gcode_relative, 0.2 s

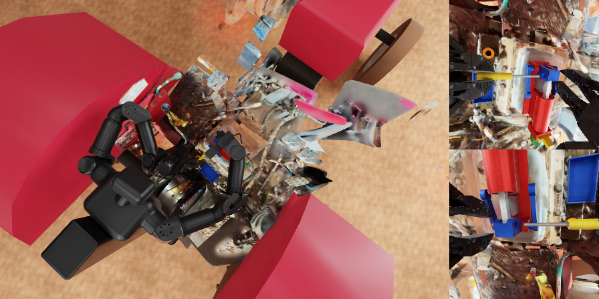R 540 -87 193, 19 24 -95, 5 97 26, 31. L 328 -72 190, 49 -26 -83, -5 -96 27, 16. Camera 324 -289 1586, 12 10 -99, 66 -76 0

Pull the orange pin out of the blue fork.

T1 G91 G1 X-0.2 Y1.0 Z-2.7 A0.0 B0.0 C0.0 S26.2
T2 G91 G1 X0.3 Y-0.6 Z0.8 A-0.1 B-0.1 C0.0 S0.0
